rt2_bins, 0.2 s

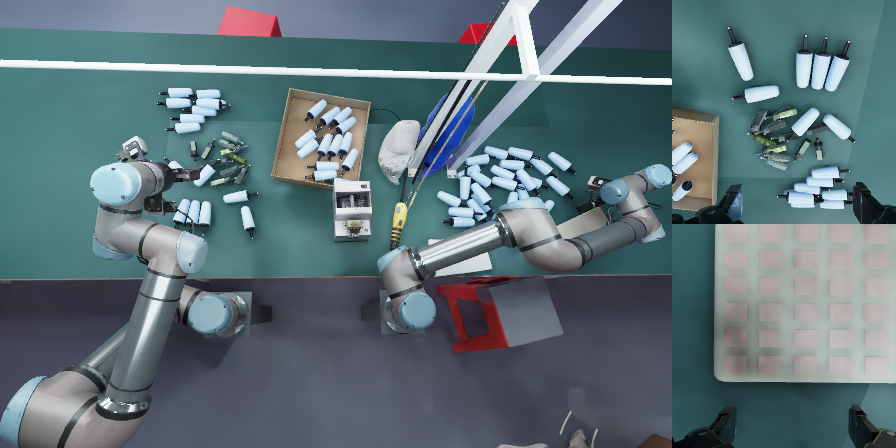R 407 -1104 38, 0 -1 -100, -39 92 -1, 87. L 378 381 409, 47 1 -88, -1 100 1, 87. Camera -5 1 1297, 26 -6 -96, -2 -100 6

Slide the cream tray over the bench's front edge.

0 128 128 121 128 128 128 1 128 128 128 128 128 128 1
